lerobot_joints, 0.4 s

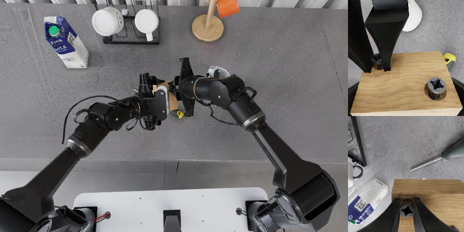R joints 30 99 -86 23 45 95, 374 -15 163, 41 54 -74, -84 -9 -54, 14. L joints -32 90 -69 -25 30 82, 348 25 145, 50 -54 -67, -83 -8 -55, 88. Camera 66 1 789, 33 -2 -94, -3 -100 1
{"right_j1.pos": 30.0, "right_j2.pos": 99.4, "right_j3.pos": -86.4, "right_j4.pos": 23.0, "right_j5.pos": 45.5, "right_j6.pos": 94.6, "right_grip.pos": 14, "left_j1.pos": -31.9, "left_j2.pos": 89.5, "left_j3.pos": -68.8, "left_j4.pos": -25.4, "left_j5.pos": 29.7, "left_j6.pos": 81.7, "left_grip.pos": 88}

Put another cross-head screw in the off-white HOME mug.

{"right_j1.pos": 28.8, "right_j2.pos": 96.2, "right_j3.pos": -86.0, "right_j4.pos": 22.9, "right_j5.pos": 48.8, "right_j6.pos": 94.6, "right_grip.pos": 10, "left_j1.pos": -31.9, "left_j2.pos": 88.8, "left_j3.pos": -69.0, "left_j4.pos": -23.8, "left_j5.pos": 26.2, "left_j6.pos": 81.5, "left_grip.pos": 47}
